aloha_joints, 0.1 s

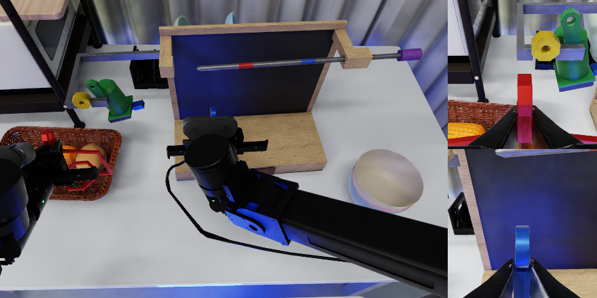R joints 56 91 65 5 47 20, 356 -4 240, 96 12 -27, 10 -99 -7, 11. L joints -29 43 48 -28 -31 -12, 277 252 280, 94 6 -34, 7 -100 1, 10. Camera -4 -4 699, 55 -4 -84, -3 -100 3
[-0.510, 0.742, 0.843, -0.487, -0.546, -0.212, 0.11, 0.982, 1.597, 1.133, 0.081, 0.819, 0.357, 0.12]

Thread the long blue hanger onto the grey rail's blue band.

[-0.510, 0.742, 0.843, -0.487, -0.546, -0.212, 0.00, 0.994, 1.705, 1.190, 0.329, 0.877, 0.184, 0.00]
